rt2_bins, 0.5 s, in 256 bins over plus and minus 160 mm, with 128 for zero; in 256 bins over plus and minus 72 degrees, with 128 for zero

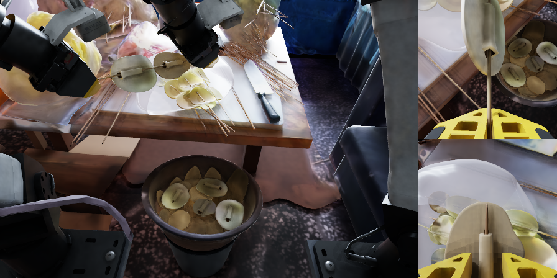R 372 44 556, 58 -24 -78, -71 -61 -34, 20. L 224 215 565, 41 -47 -78, -74 -67 2, 1. Camera -138 19 798, 73 1 -69, 3 -100 3

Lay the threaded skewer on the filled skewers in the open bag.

0 124 121 152 128 128 129 205 128 127 128 128 128 128 255
